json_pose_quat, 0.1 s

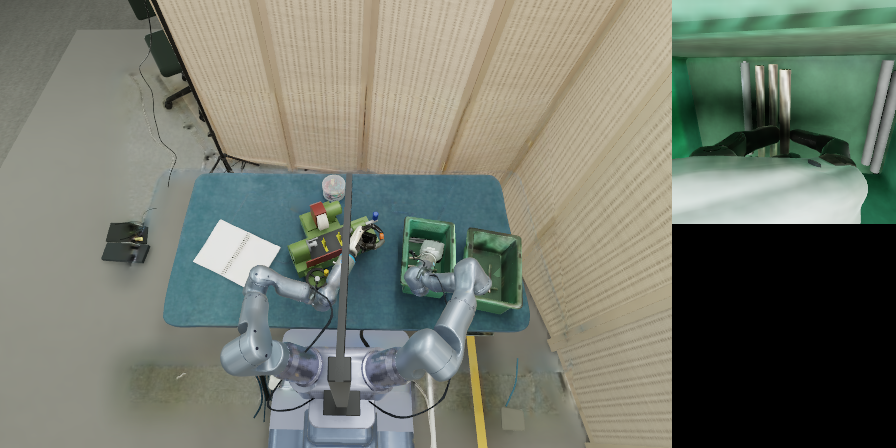R 438 -316 43, -17 2 -98, 98 -12 -18, 9, tips 1 107 99, -20 120 130, -26 79 87, -42 75 79, -59 69 78. L 441 -129 235, 16 -99 0, 99 16 0, 22, tips 2 93 115, 21 117 144, 30 69 105, 44 68 91, 58 62 77. Camera -152 -7 1407, 48 3 -88, 3 -100 -2
{"right": {"position": [0.438, -0.316, 0.043], "rotation": [0.065, -0.747, -0.659, 0.060], "gripper": 0.009, "thumb": [0.001, 0.107, 0.099], "index": [-0.020, 0.120, 0.130], "middle": [-0.026, 0.079, 0.087], "ring": [-0.042, 0.075, 0.079], "little": [-0.059, 0.069, 0.078]}, "left": {"position": [0.441, -0.129, 0.235], "rotation": [0.538, 0.460, 0.537, -0.459], "gripper": 0.022, "thumb": [0.002, 0.093, 0.115], "index": [0.021, 0.117, 0.144], "middle": [0.030, 0.069, 0.105], "ring": [0.044, 0.068, 0.091], "little": [0.058, 0.062, 0.077]}}

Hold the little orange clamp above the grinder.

{"right": {"position": [0.436, -0.314, 0.033], "rotation": [0.067, -0.745, -0.661, 0.061], "gripper": 0.000}, "left": {"rotation": [0.538, 0.460, 0.537, -0.458], "gripper": 0.000}}
